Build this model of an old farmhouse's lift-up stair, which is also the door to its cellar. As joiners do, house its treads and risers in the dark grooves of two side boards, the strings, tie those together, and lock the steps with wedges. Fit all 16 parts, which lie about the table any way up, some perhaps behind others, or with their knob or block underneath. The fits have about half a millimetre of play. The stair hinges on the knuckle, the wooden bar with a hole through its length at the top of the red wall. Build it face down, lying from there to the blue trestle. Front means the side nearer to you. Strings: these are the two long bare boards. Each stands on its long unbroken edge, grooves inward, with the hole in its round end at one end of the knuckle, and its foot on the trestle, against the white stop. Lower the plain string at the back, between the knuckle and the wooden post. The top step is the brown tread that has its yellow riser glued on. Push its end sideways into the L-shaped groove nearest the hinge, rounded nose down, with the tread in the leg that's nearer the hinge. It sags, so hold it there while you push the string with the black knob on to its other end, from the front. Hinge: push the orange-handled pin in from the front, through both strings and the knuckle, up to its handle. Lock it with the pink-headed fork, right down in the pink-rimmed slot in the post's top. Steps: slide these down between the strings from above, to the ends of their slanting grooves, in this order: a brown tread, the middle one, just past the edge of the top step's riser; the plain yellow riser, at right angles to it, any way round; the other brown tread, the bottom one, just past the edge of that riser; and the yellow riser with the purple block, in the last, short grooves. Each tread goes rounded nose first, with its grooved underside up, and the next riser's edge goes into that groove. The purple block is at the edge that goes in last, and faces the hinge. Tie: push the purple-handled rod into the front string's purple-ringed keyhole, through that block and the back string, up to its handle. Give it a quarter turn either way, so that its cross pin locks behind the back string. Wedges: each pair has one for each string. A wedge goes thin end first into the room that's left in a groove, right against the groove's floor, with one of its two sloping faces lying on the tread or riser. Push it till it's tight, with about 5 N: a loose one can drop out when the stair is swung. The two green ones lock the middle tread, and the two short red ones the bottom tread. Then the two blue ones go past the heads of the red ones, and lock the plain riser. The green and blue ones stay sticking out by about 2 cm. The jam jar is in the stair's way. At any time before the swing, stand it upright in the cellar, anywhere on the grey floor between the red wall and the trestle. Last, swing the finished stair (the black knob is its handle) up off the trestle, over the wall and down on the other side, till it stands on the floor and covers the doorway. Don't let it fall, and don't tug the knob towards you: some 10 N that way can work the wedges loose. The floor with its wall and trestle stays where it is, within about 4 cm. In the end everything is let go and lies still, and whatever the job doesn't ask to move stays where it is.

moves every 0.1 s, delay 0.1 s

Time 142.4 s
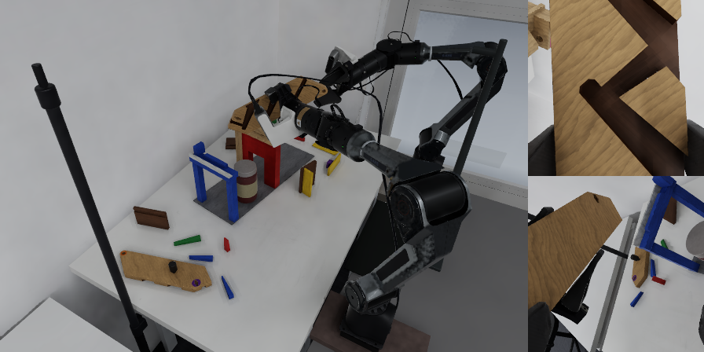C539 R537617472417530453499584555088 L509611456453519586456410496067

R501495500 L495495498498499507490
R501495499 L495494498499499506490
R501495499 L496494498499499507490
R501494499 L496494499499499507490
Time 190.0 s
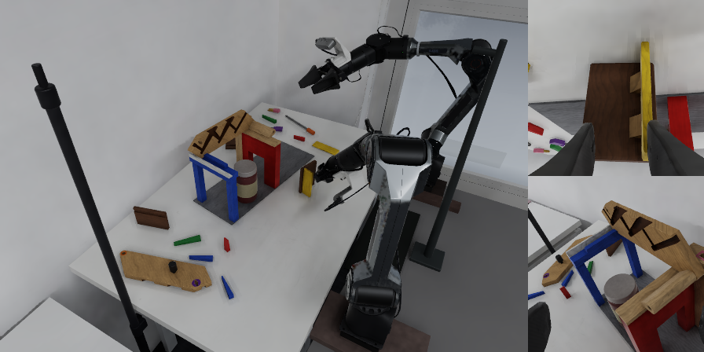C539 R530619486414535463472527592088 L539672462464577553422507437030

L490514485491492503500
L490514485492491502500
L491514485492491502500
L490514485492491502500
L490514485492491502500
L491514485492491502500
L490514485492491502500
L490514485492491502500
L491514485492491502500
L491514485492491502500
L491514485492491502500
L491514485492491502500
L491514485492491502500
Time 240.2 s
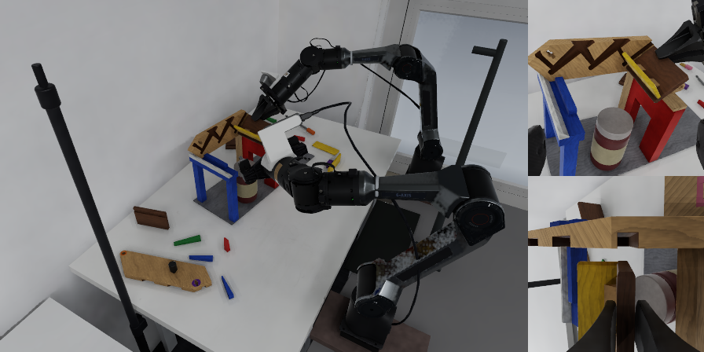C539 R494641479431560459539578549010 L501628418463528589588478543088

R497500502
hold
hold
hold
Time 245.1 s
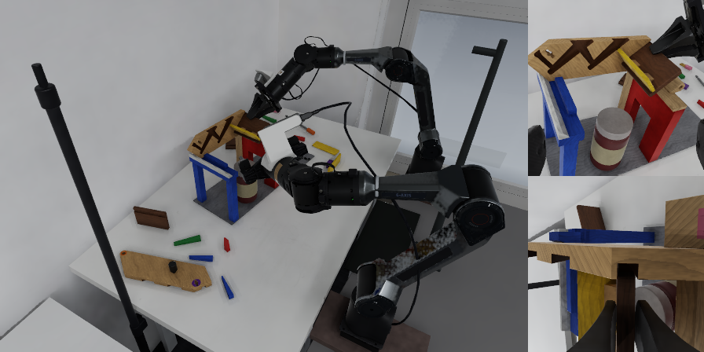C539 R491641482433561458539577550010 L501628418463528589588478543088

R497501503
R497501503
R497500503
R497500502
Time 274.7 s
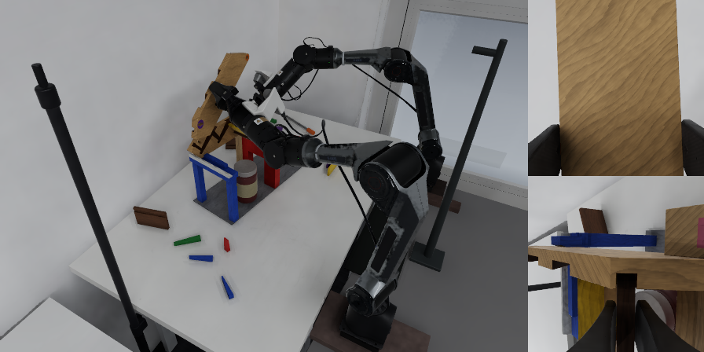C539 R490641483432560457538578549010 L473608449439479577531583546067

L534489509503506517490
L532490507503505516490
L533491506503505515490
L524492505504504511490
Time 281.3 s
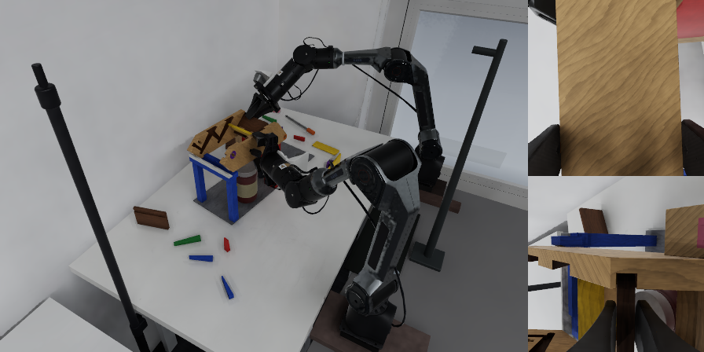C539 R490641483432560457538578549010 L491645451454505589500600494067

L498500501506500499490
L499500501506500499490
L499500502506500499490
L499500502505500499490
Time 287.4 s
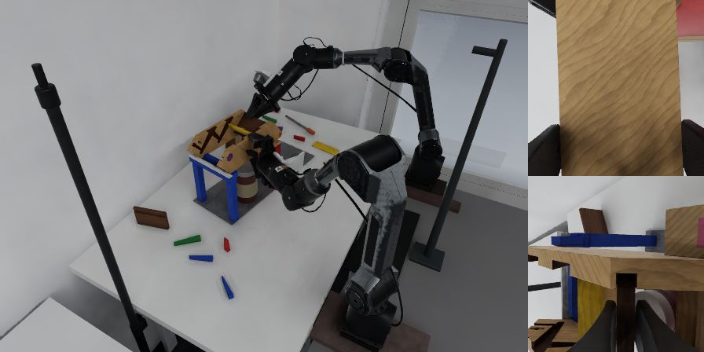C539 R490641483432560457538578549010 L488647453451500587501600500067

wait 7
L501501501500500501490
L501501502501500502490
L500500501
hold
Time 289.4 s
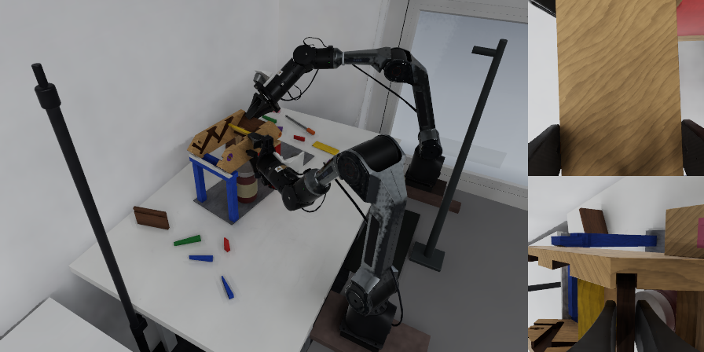C539 R490641483432560457538578549010 L488647453451500587501600500067

L498496500498500503490
L499496501
L499496502499500502490
L500498503
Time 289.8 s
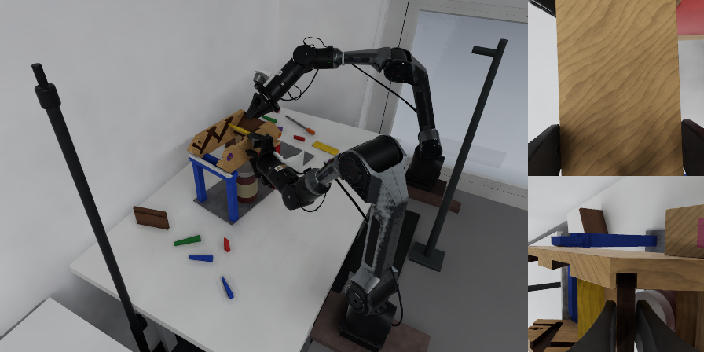C539 R490641483432560457538578549010 L488647453451501587501600499067

L501500505501501502490
L500501504
L499502504502500501490
L498501502
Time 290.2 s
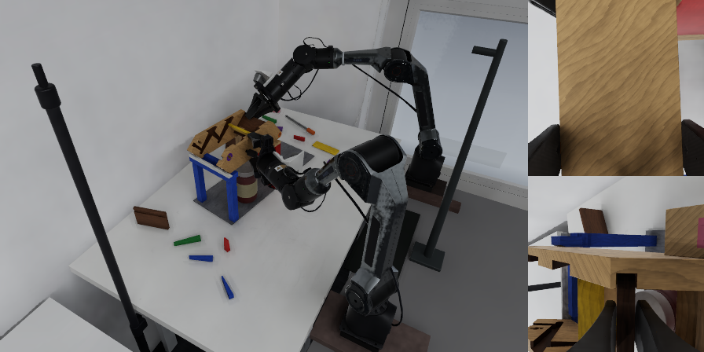C539 R490641483432560457538578549010 L488647453451501587501600500067

L497500500
L497500499501501501490
L497500500
L498501501
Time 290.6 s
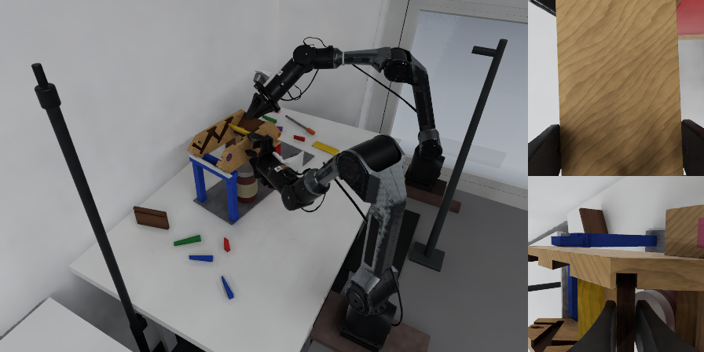C539 R490641483432560457538578549010 L488647453451500587501600500067

L499502502
L499502503
L500501504500500502490
L500499504
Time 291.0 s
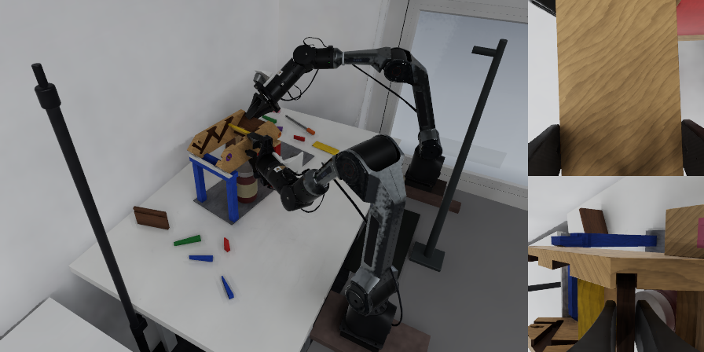C539 R490641483432560457538578549010 L488647453452500588501600501067

L499497503499499502490
L498496503
L498494502498500502490
L498496502498500503490
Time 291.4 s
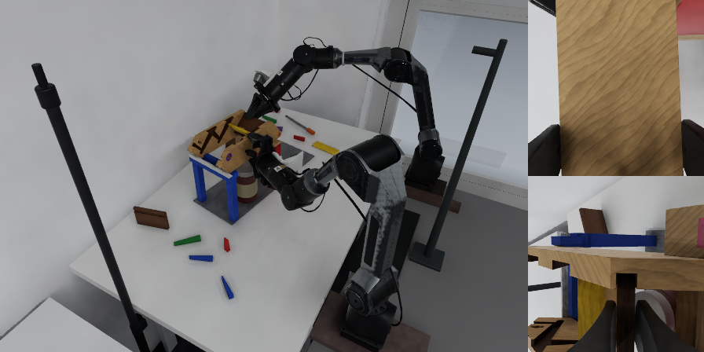C539 R490641483432560457538578549010 L488647454451500587501600500067

L498497502
L499500503500500502490
L499502503
L498502502501500502490
L496501501502500501490
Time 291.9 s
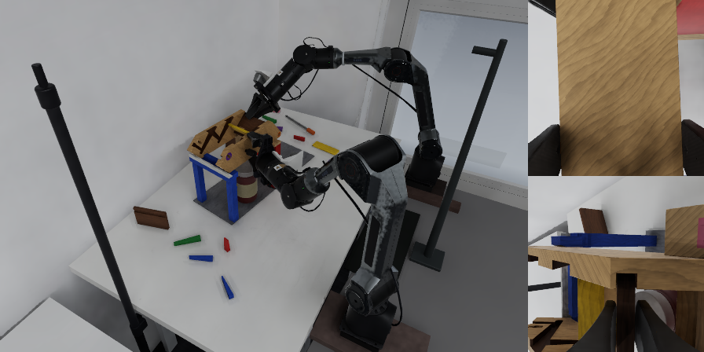C539 R490641483432560457538578549010 L488647454451501587501600499067

L496500501
L497500501
L497500503
L498500504
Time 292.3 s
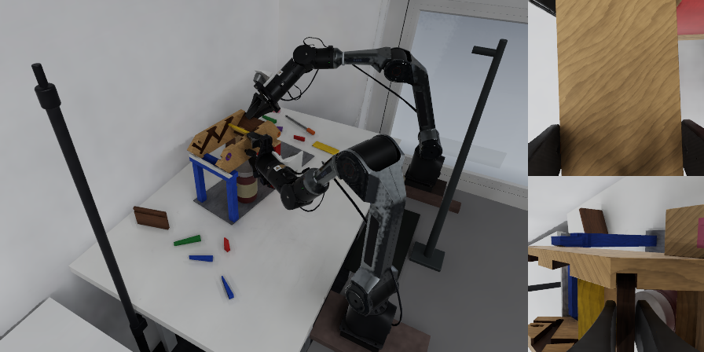C539 R490641483432560457538578549010 L487647454451500587501600500067

L498500505
L498500505
L497500504
L496499503
L496499503
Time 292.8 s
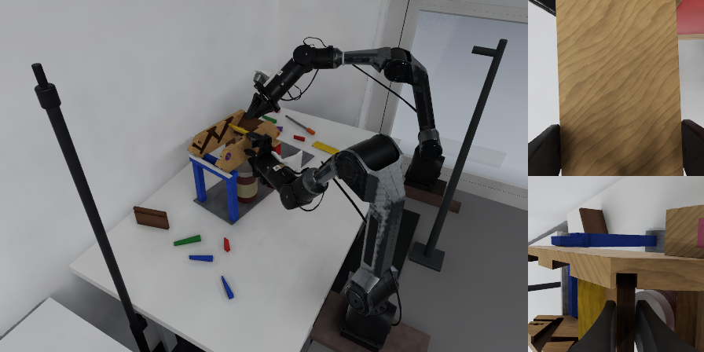C539 R490641483432560457538578550010 L487647454451500587501600500067

L497499503
L497499503
L497499503
L497499503
L497499503
L497499503
L498499503
L498499502
L499500502
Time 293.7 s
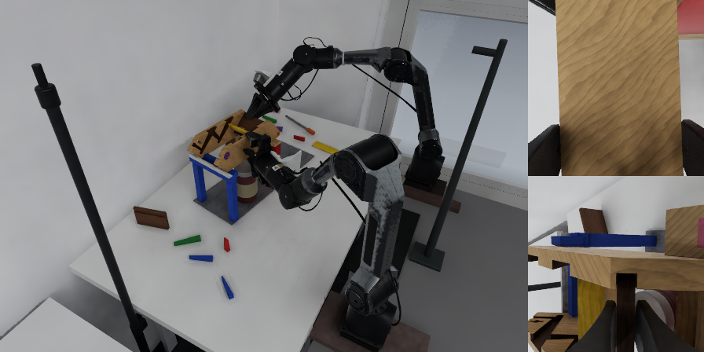C539 R490641483432560457538578550010 L486647455452500587501600501067

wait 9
R500500501500500500524
R500500501500500500524
R501500500500500499518
R505502496500498498500
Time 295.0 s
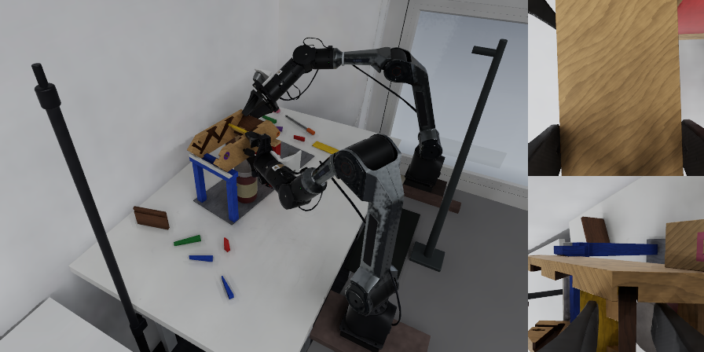C539 R488640484430558460538579549031 L486647455452500587501600501067

R506502495500497497500
R506502495500496497500
R507502494500496497500
R510501496501496497500
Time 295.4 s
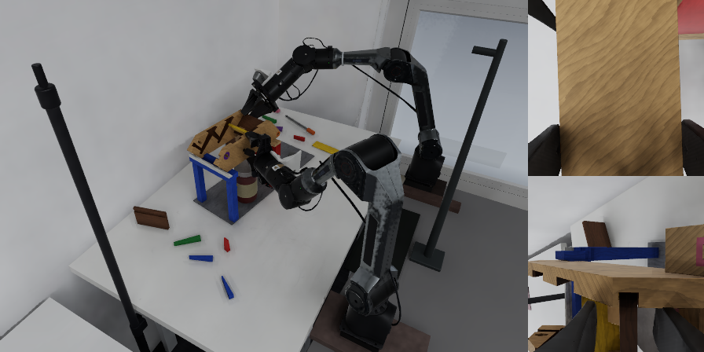C539 R487640484429558460538579547033 L486647455452500587501600501067

R513498497501496497500
R515497498501495497500
R517495499501495497500
R522492501501495497500
R526489502501495497500
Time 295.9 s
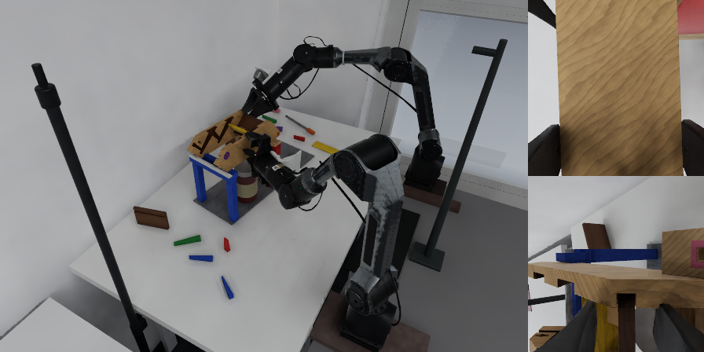C539 R489639486429558461539579547033 L486647455452500587501600501067

R528487503501495497500
R528487502501494497500
R522492499501494497500
R517498495501494497500
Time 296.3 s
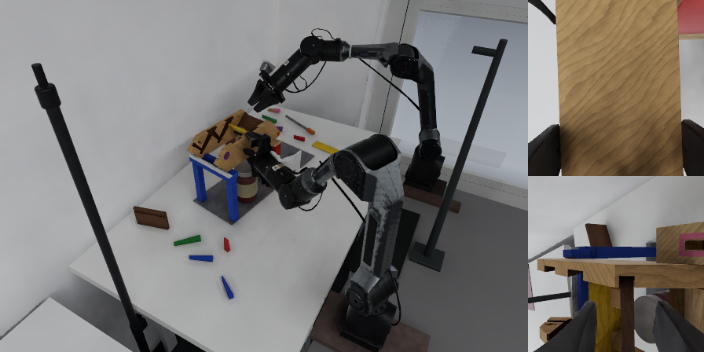C539 R493634489428558461538579547033 L486647455452500587501600501067

R514502493501494496500
R513504492500494496500
R512503492500494496500
R512503493501495497500
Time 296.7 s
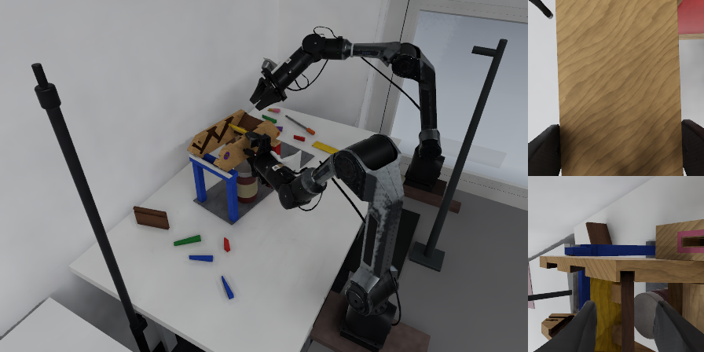C539 R494634489428558461538579547033 L486647455452500587501600501067

R512503493500495497500
R511502493500495497500
R510501494501495497500
R510501494501495497500
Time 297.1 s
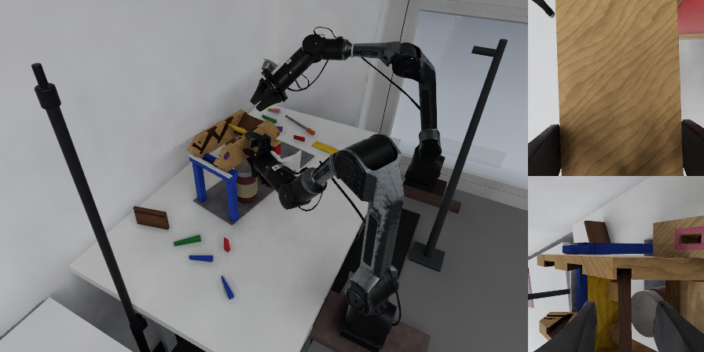C539 R494634489429558461539579547033 L486647455452500587501600501067

R510501493500495497500
R510501494500495497500
R510500494500495497500
R510501493500495497500
R510501493500495497500
R510501493500495497500
R510500493500495497500
R510501493500495497500
R509500494501496498500
R508500495501496498500
R508500495501496498500
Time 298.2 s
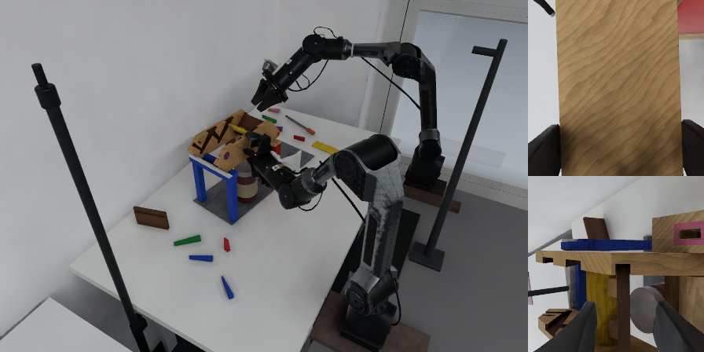C539 R495634489430559460539579548033 L486647455452500587501600501067

R508500495501496498500
R508500496501496498500
R508500495500496498500
R506500496500497499500
R505499498
R505499498
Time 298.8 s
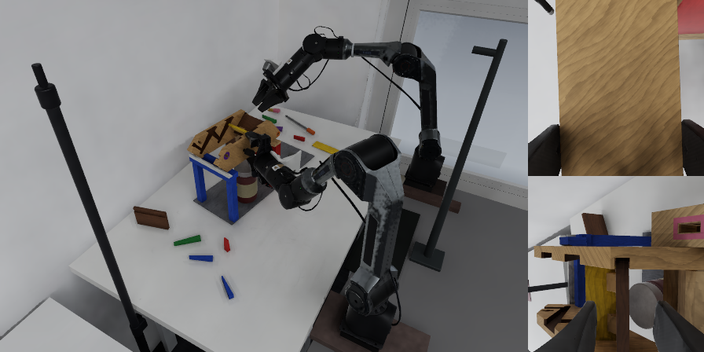C539 R496634488431559459539578548033 L486647455452500587501600501067

R504500498
R504500497
R504500497
R504500497
R504500497
R504500497
R504500497
R503500498
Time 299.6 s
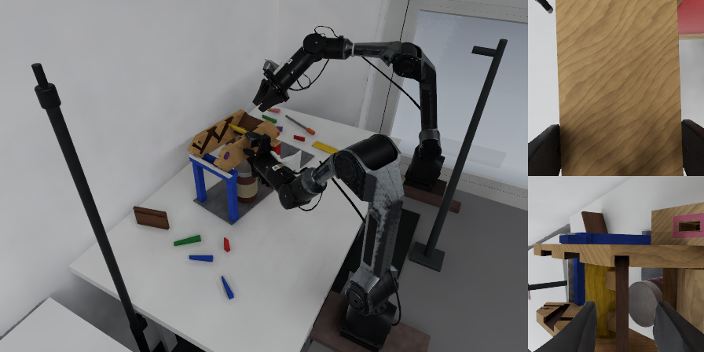C539 R496634488431560458538578549033 L486647455452500587501600501067

R502500499
hold
R501501499
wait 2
L499499501500500501522
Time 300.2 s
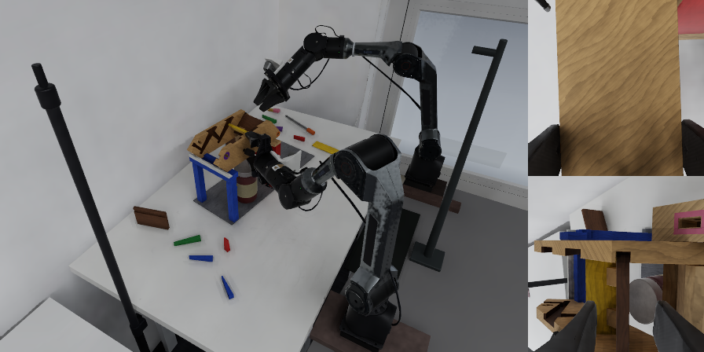C539 R497634488432560458538578550033 L486647455452500587501600501067

L499499501500500501522
L499499501500500501518
L501494501
L502490501503501501500
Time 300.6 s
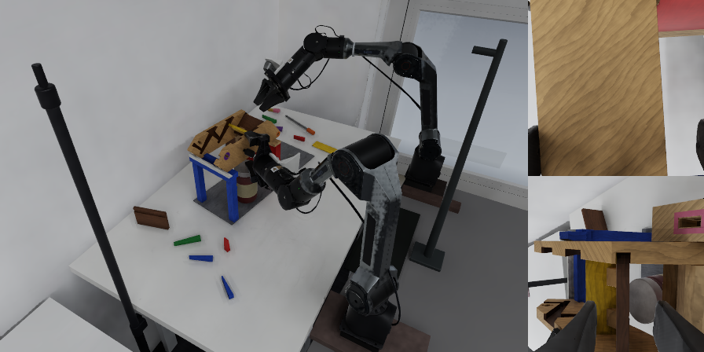C539 R497634488432560458538578550033 L486649455451503587500600497087

L502490500503501501500
L502490500503501501500
L504490497503501501500
L506490494503500500500
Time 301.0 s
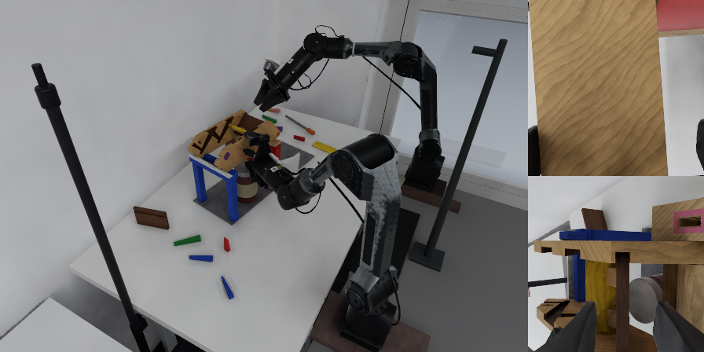C539 R497634488432560458538578549033 L486649455451503587500600497087

L508490491503500500500
L509490488503500500500
L510490485504500500500
L511489484504500500500
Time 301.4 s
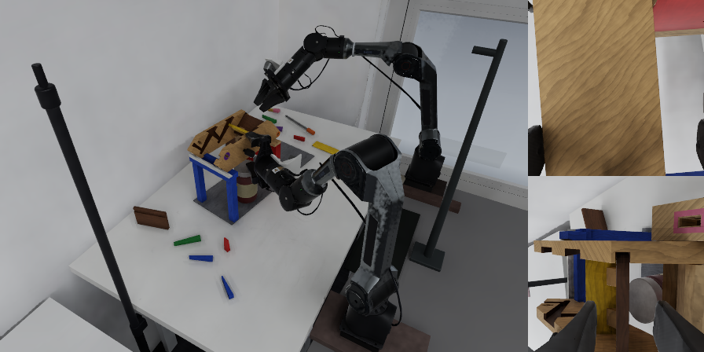C539 R497634488432560458538578549033 L487649453451503587500600496088

L511489484504501501500
L509488489504501501500
L508488491505501501500
L509488491505501500500
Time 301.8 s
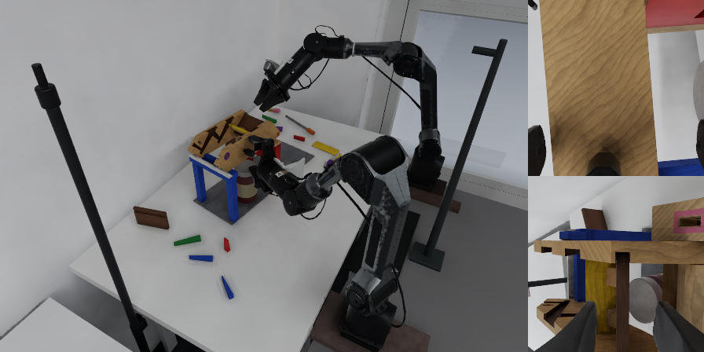C539 R497634488432560458538578549033 L489649449451504587500600495088

L509488490505501500500
L509488490505501500500
L509489490505501500500
L508489492505501500500
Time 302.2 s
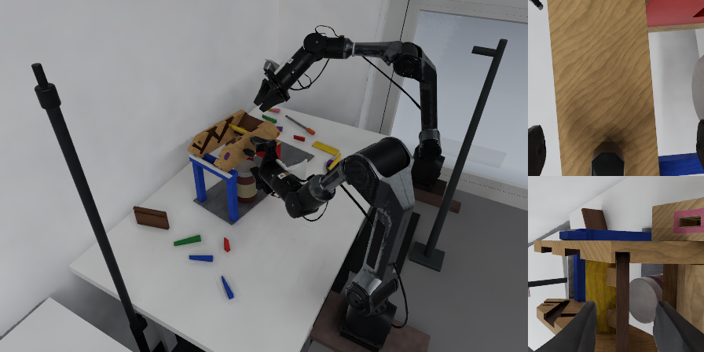C539 R497634488432560458538578549033 L490649447451504587500600495088

L507489495505501500500
L506490497505501500500
L505490497505501500500
L505490497505501500500
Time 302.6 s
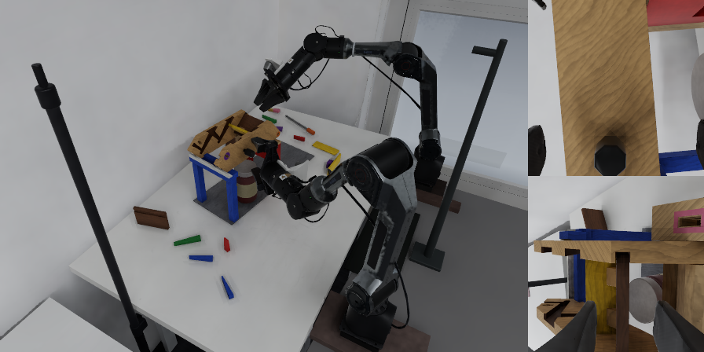C539 R497634488432560458538578549033 L490649446451503587499600496088

L505491498504501500500
L505491498504501500500
L505491498504501500500
L505491498504501500500
L505491498504501500500
L504493498504501499500
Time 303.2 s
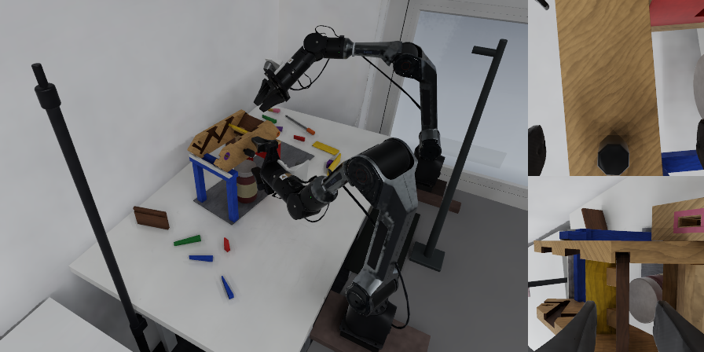C539 R497634488432560458538578549033 L491647446451502587499600497088

L503495498503501499500
L502497499
hold
hold
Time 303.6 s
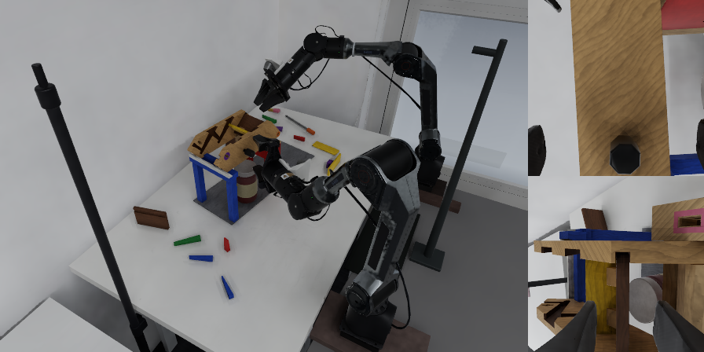C539 R497634488432560458538578549033 L492646446452501588500600499088

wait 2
R503509511504502497506 L502498499498499499500
R506517522507504494506 L504497498494499498500
R509524533510506492500 L504498496491498497500
R511528540512507491500 L506501496489498496500
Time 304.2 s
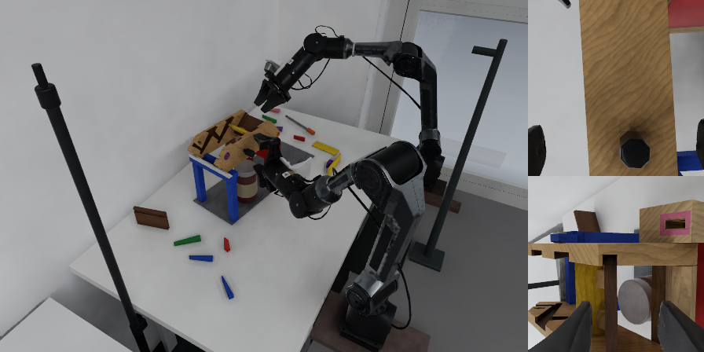C539 R498637492433564462543574551038 L492645444451504587500600496088

R511526539512507491500 L506500497490499496500
R513525540512507491500 L507498496489499497500
R514525541513507491500 L507497494489498497500
R515526543513507490500 L509497493488499496500
